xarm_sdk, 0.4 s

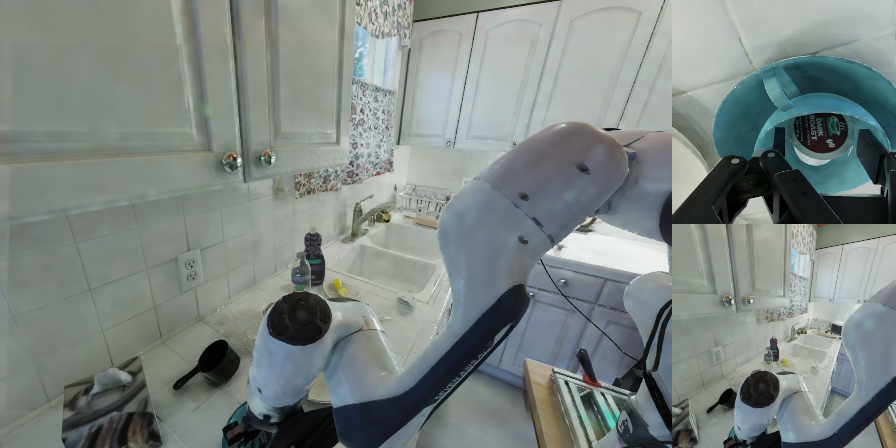R 640 287 58, 32 -12 -94, 42 91 3, 56. Camera 392 540 579, 40 -85 -33, -90 -44 4
arm.set_servo_cartesian([640.0, 287.0, 57.6, 178.4, 20.0, 154.5])
arm.set_gripper_position(544)

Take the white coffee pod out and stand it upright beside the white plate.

arm.set_servo_cartesian([649.2, 287.4, 40.0, 178.5, 20.1, 154.4])
arm.set_gripper_position(540)
